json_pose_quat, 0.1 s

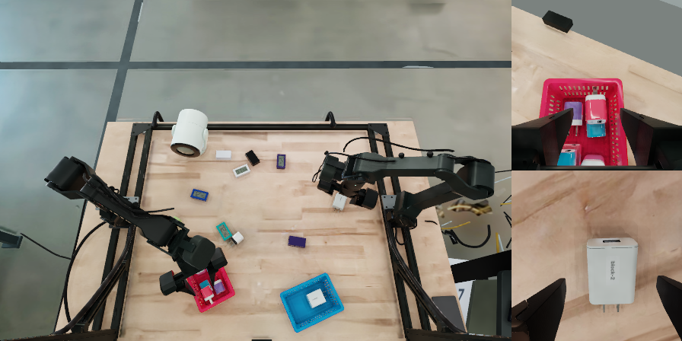R 66 -275 44, 0 0 -100, -40 -92 0, 62. L -225 170 89, -56 -28 -78, -45 89 0, 53. Camera -292 21 1027, 43 0 -91, 0 -100 0
{"right": {"position": [0.066, -0.275, 0.044], "rotation": [0.002, -0.979, 0.204, 0.001], "gripper": 0.062}, "left": {"position": [-0.225, 0.170, 0.089], "rotation": [0.325, 0.218, -0.917, 0.076], "gripper": 0.053}}

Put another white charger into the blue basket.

{"right": {"position": [0.065, -0.276, 0.032], "rotation": [-0.001, -0.980, 0.200, 0.000], "gripper": 0.063}, "left": {"gripper": 0.054}}
